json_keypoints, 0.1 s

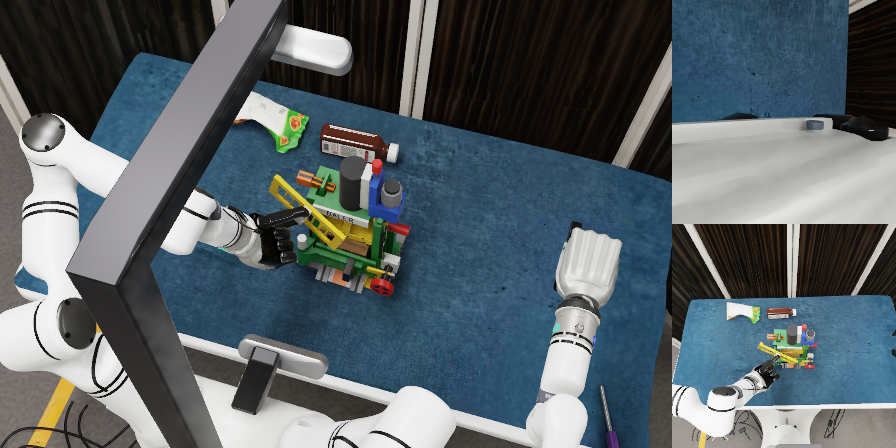R 425 -387 281, 45 31 -84, 88 1 48, 47, tips -14 70 142, -26 132 141, -27 81 80, -45 84 77, -63 89 72. L 376 35 267, 80 -60 -4, 16 27 -95, 20, tips 11 81 138, 24 120 137, 30 85 81, 49 88 78, 67 93 74. Camera -295 -242 1502, 47 16 -87, 31 -95 0
{"right": {"points": [371.3, -423.2, 381.9, 396.0, -386.9, 265.3, 454.8, -386.2, 297.2], "thumb": [-14.4, 70.2, 141.7], "index": [-26.4, 132.2, 141.1], "middle": [-27.2, 80.6, 80.3], "ring": [-45.2, 84.1, 76.9], "little": [-63.2, 88.6, 71.8]}, "left": {"points": [280.1, 106.6, 271.5, 379.1, 40.0, 248.1, 372.8, 29.2, 286.5], "thumb": [11.4, 80.8, 138.4], "index": [24.4, 119.8, 137.0], "middle": [30.4, 85.3, 81.1], "ring": [48.8, 88.4, 78.5], "little": [66.5, 93.2, 74.0]}}

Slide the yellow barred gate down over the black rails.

{"right": {"points": [371.2, -423.0, 381.9, 393.1, -386.7, 263.7, 457.7, -386.1, 298.7], "thumb": [-14.4, 70.8, 141.6], "index": [-26.4, 132.1, 141.1], "little": [-63.2, 88.6, 71.7]}, "left": {"points": [267.5, 70.3, 263.7, 371.7, 11.3, 251.6, 369.9, 7.5, 271.2], "thumb": [11.4, 80.7, 138.5], "ring": [48.8, 88.4, 78.4]}}
